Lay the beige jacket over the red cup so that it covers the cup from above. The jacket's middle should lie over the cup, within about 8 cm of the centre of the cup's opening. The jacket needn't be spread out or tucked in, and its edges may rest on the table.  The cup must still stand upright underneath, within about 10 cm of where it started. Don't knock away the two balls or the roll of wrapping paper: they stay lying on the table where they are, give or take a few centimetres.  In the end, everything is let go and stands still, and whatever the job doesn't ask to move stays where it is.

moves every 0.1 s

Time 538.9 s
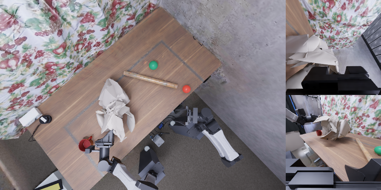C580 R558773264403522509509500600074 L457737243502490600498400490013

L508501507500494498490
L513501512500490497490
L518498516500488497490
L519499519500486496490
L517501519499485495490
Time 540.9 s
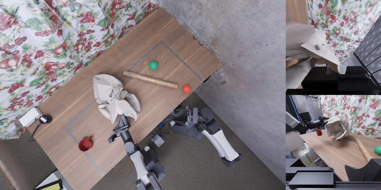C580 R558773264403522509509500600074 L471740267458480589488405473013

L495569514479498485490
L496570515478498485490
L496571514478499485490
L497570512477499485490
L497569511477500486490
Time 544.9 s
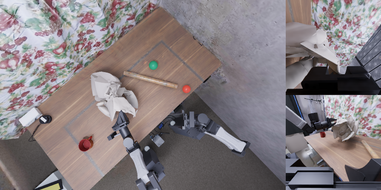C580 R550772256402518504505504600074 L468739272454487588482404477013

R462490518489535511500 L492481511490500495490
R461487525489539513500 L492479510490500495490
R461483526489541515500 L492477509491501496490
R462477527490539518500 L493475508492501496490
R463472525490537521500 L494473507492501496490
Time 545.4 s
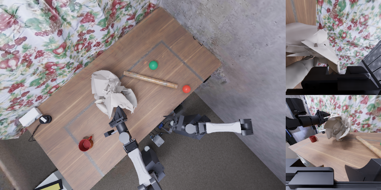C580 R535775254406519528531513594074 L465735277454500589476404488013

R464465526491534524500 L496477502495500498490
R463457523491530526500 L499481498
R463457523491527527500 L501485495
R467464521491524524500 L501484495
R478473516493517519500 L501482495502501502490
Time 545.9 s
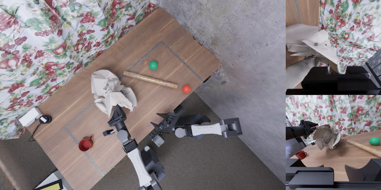C580 R519771261419507558557528577074 L464734279453508588472404494013

R483479515494514516500 L501481495503501502490
R485483514495512513500 L501481496503501502490
R484488514495512511500 L502483498503501502490
R487490512496510509500 L503486499503502502490
R490491512496509508500 L503489500503502502490
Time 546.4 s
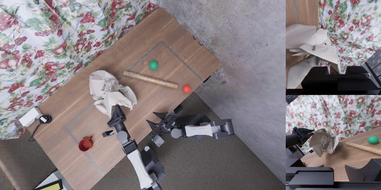C580 R514768263425501566562538569074 L463731278453508588473404494013

R492493512497508507500 L503492500503501502490
R492494513497508506500 L502492501503501502490
R491495512497507505500 L502492501503501502490
R491495512498507505500 L502493501503501502490
R493495510498506505500 L501493500
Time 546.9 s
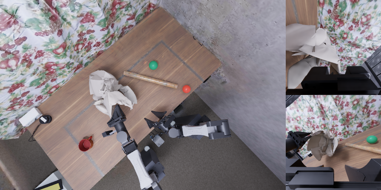C580 R510767266429499571564543564074 L464731278454507588473404493013

R496497508499505504500 L501494500
R498497507499504503500 L500496500
R498497506499504502500 L500498500
R498497506499503502500
R498498506499503502500
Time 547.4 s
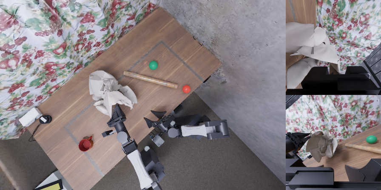C580 R510766267431498572564545563074 L464729278454505589474404492013

R499499505
R500500503
hold
hold
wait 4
R494503506500501501500
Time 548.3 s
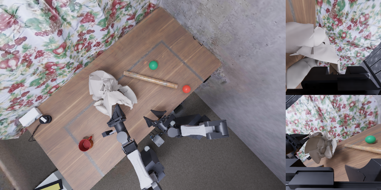C580 R510766268432498573565546561074 L464729278454505589474404492013

R488506512499501503500
R479510520499502506500
R473511523498501508500
R478505515499499508500
R476500514499498509500
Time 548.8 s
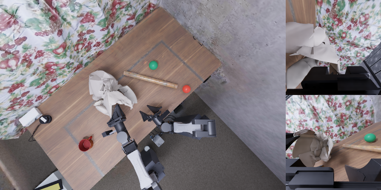C580 R503773277437497578568548556074 L464729278454505589474404492013

R474497516499498511500
R470498521499498509500
R472500524499498507500
R475497521500497504500
R475496518500496503500
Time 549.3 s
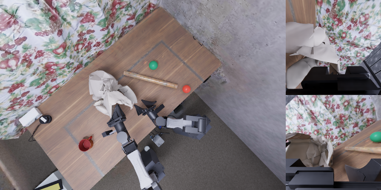C580 R493772288440491579563556554074 L464729278454505589474404492013

R476497517500496501500
R477501518500496499500
R479504516500496497500
R481506515500496496500 L500502500
R487508507499496495494 L500503500
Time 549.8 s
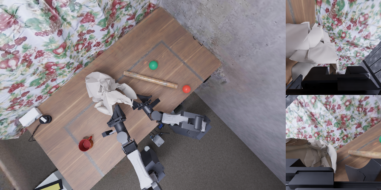C580 R485769297440488579561558555074 L464729278454504589475404491013

R492510501499496495494 L500503500
R495511496499497495500 L500503500
R497511495499497495500 L500502500
R497510496499498496500 L500503500
R497510496499498496500 L500503500
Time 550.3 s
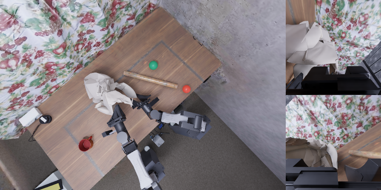C580 R484769298438490578561557555068 L464729278454504589475404491013

R498508497500498497500 L500502500
R499506498500499497460 L500502500
R499504498500499498460 L500502500
R500502499500500499460
R500500500500500500466
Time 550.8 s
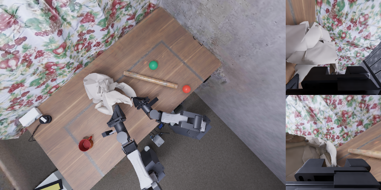C580 R483772297437492577562556556015 L464729278454504589475404491013

R500498500500500501484
R501499500500500501486
R501498500500500501486
R500499500500500501486
hold
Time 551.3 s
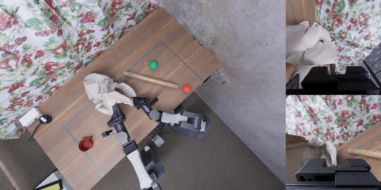C580 R483772297437492577562556556014 L464729278454505588474404492013

hold
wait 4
L497502507500502500490
L494503514500504500490
L491504522501506500540
L490506527502508501540
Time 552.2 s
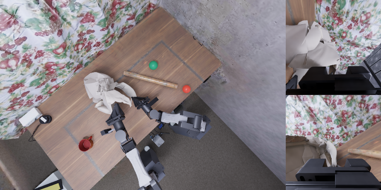C580 R483773297437493578562556555013 L462730281457505590473404492028

R500498499 L493506521502507501540
R500493499 L492502517502505503535
R500493499 L490492514504504505517
R500493498 L490492517504504505510
R499493497 L494497516504504505500
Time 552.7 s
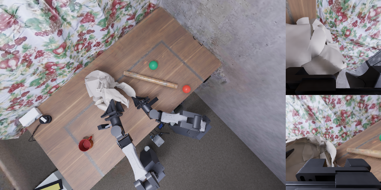C580 R484774298438494578563555554013 L459732286462506592470405494074

R499492497 L495498515503504505500
R499492497 L496497514504504505500
R499492497 L496495515504504506500
R499492497 L496496515504504506500
R499492497 L497496514504504506500
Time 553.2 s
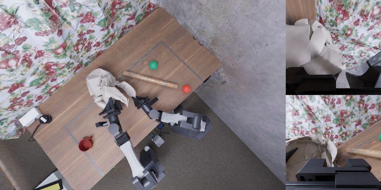C580 R484774298438494578564555554013 L458733289465506593470405495074

R498492497 L498496512504503506500
R498492497 L499496510504502505500
R498491497 L500498508504501505500
R498491497 L499498508503501505500
R498492497 L499498508503501505500
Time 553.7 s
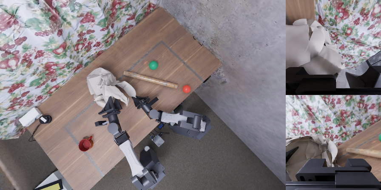C580 R484774298438494578564555554013 L457733290466505594470405494073

R498492497 L499498508503501505500
R499493497 L500499506503501505500
R499494497 L501500504502501504500
R499496498 L501501502
R499497499 L501501502
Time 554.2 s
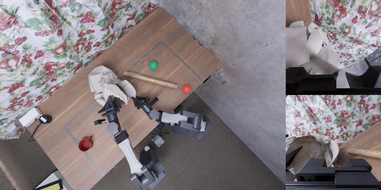C580 R484772298437492578562556555014 L457732292467500594474404491073

L502501501
L502501501
L502501500
R501501502 L501502500
L502501500
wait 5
R501501501500501499524
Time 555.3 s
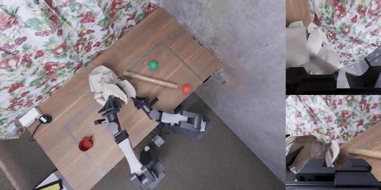C580 R483772297437492577561556556014 L457732292467500594475404491073

R501501501500501499524
R501501501500501499523
R502502503
R503506507500503498500 L497502498
R503507507500503498500 L496501498
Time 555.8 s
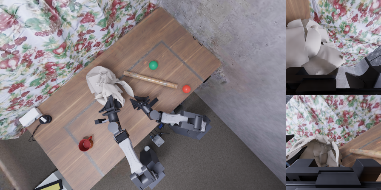C580 R483770296436491576559557557039 L458732292468500595475404492073

R503506506500502498500 L497501499
R503503508501503499500 L497501499
R502500508503504501500 L497501499
R503496511505506503500 L497501499
R503492514507508506500 L497501499
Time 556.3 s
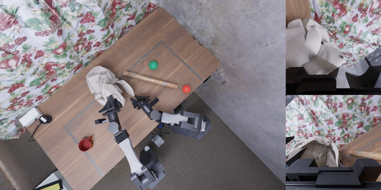C580 R484769297438488578561556557039 L458732292468500595475404492073

R502490516508509507500 L497501499
R501489516509509508500 L497500499
R501488515508509507500
R502489514507508507500
R502493511504506505500
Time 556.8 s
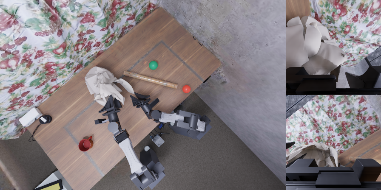C580 R484765301446477581562555557039 L458732292468500595474404492073

R501497508503504504500
R501499506502502504500
R500499505501502504500
R500499505501502504500
R500500505501502503460
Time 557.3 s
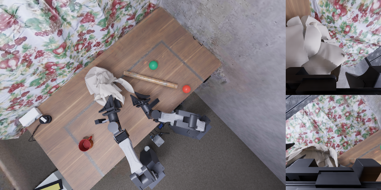C580 R484764302448476582562554556032 L458732292468500595474404492073

R500500504501501503460
R501498502501501503474
R501495501501500504488
R501493500501500505489
R501493500500500504489
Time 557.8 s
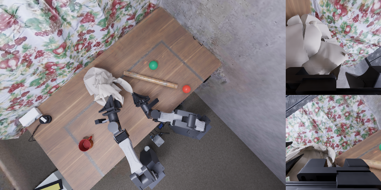C580 R484766303448476582564553556011 L458732292468501595473404492073

R501493500500500504490
R502493500500500504490
R502493500500500504490 L503500490
R501493500500500504490 L506501479
R502493500500500504490 L509502466499499502500
R501493500501500504490 L511501456
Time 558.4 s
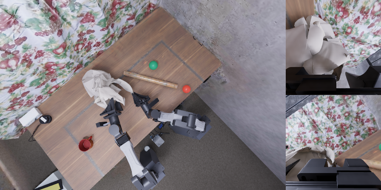C580 R484766303449476582563554555010 L459736287468505594472404496073

R501493498501499504490 L511494460502500503500
R500494498 L511487462501500511500
R500496498501499502492 L511486464500500518500
R500498498501500501492 L509488468497500524500
R501500498501500500492 L506489472496499527500
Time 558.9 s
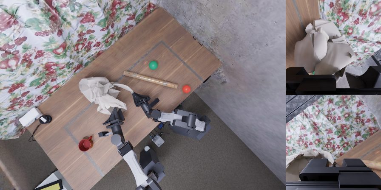C580 R484764303449473582560557556008 L463742273467511594482402505073

R501501499 L503489477495499529500
R502502500 L502490478495498530500
R502502500 L501491478495498531500
R501503500 L500490478495497531500
R501503500 L499490478494497531500
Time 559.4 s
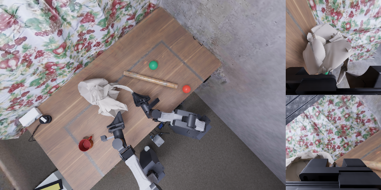C580 R484763303449472582560557556008 L465747267467514593511402519073

R502504501 L497490479494496531500
R501504501 L495491480494496531500
R501504501 L494493481494495531500
R501505501 L493495483494495531500
R501505501 L492495484493495531500
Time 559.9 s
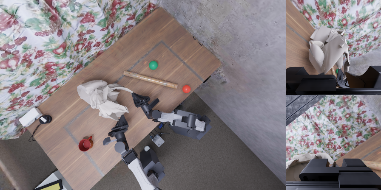C580 R484763302448472581559556557008 L467751261465517592537412531073

R501505502 L492495486493495531500
R502505503 L491495488493495532500
R502505503 L490496490493494532500
R502505504 L487497491492493532500
R502506504 L484497491493492532500
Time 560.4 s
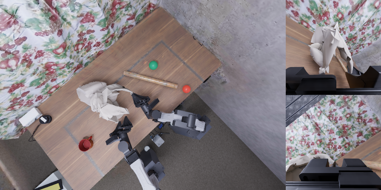C580 R483762302448471580559556558008 L469760259463522590564435542073

R502506503 L483496491493492532500
R502506503 L482497491493492532500
R502505503 L481497491493491532500
R502505503499501498492 L479499491493490532500
R502505503 L478500491493489530500
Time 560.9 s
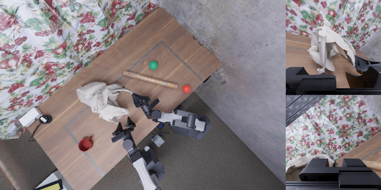C580 R484763302448471580559556558008 L470766258459523588581464546073

R502505503 L477497491495489524500
R501504503 L476496490496489521500
R501503503 L477494490498489519500
R501503503 L477495490498488519500
R500503503 L478496490498488517500
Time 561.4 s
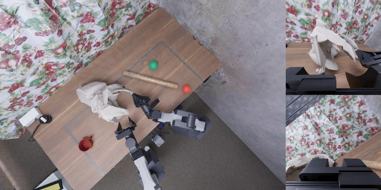C580 R484763302448472580559556558008 L470770258456522587587485548073

R500503503 L478496489498488517500
R500503503 L478496488498488516500
R500503503 L478495488499488514500
R500503503 L479493489501488511500
R500503502 L479491489502488508500
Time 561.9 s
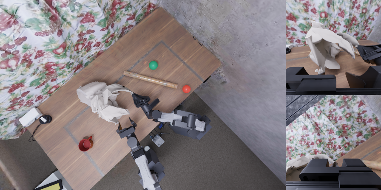C580 R484763302448472581559556558008 L469772258454521586588498547073

R500503502 L479490488503488506500
R500503501 L479490488504488505500
R500503501 L480490488504488505500
R499503501 L480491489503488505500
R500503501 L481491490502489504500
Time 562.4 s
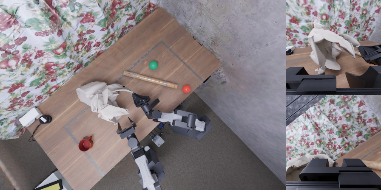C580 R484763302448472581559556558008 L468772257451518585587500550073

R500503501 L483493491502490503500
R499503501 L487496492501492502500
R498501498 L495494497502497501500
R493500490500497499492 L507491507503504500500
R487499482501493498492 L516491514504509499500
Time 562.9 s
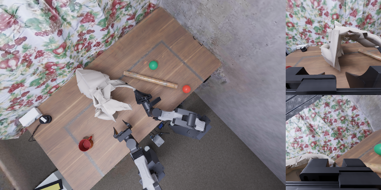C580 R488764308455474586564557551007 L459772251437518575577504564073

R487499482502493498492 L517491515504510499500
R488499485502493499492 L515491514504509499500
R492498491501495499492 L513492512504508499500
R496498497 L509492509503506499500
L505493506503504500500
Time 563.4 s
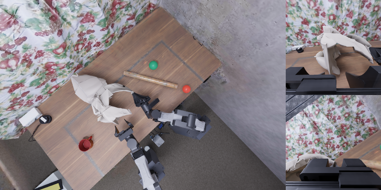C580 R484765303449474582562555556007 L462772253442518579581503559073

R501497502 L503493505503503500500
R502496502 L501495504
R502495502 L500497502
R502494501 L499498501
R502494501
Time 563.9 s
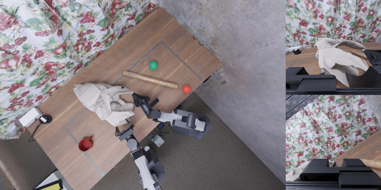C580 R484766303447475581562555557007 L464770255444516581583501556073

R502494501 L498501499
R502494501 L498502498
R502494501 L498502498
R502494501 L498502498
R502494501 L499502499
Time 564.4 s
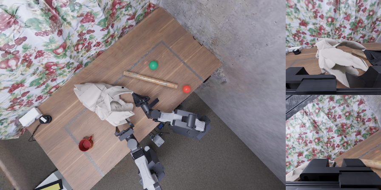C580 R484766303448475582562555556007 L464770255444515582583501556073

R501494501 L499502499
R501495500 L499502499
R501495500 L499502499
R500495500 L499502499
R500495500 L499502499
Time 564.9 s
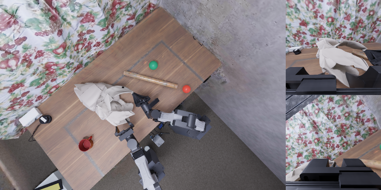C580 R484765303449475582562555556007 L463770255444515581582501557073

R500496499 L499502499
R499496499
R499497499 L499502499
R500498500
R499498500
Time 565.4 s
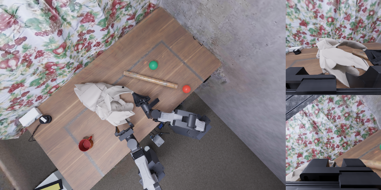C580 R484765303449475582562555556007 L463770255444515581582501557073

R499498499
R499498499
hold
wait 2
R500499500501500501518
R500499500501500501518
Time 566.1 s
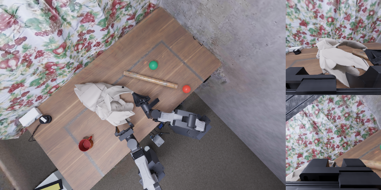C580 R484764303449474582562556555017 L463770255443516581582501557073

R500499500501500501517
L502501501
L502501501
L502501501
R503502501498497500500 L502501501
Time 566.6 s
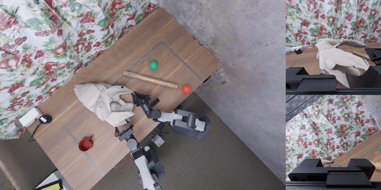C580 R485764304450474582561556555025 L463770254443516580581501558073

R505502502495494500500
R510504502490489500509
R516508505485485499509
R518515507481482497512
R517522507478481496505
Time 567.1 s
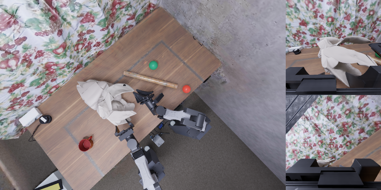C580 R490757306440476576549565558038 L464770255444516582583501556073

R513530505476479494509 L499501499
R510535501474478493505 L498501498
R506538498473477492507 L498501499
R504538496472477492500 L498501499
R503538497472478492506 L498501498
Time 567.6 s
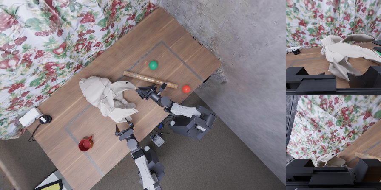C580 R493758308422490562533578554049 L464770255445516582583501556073

R502535497472478492500 L498500498
R501529498472479493506 L498500498
R500522499472479494500 L498500498
R501520499472480495506 L498500498
R502523500472480494500 L498500499
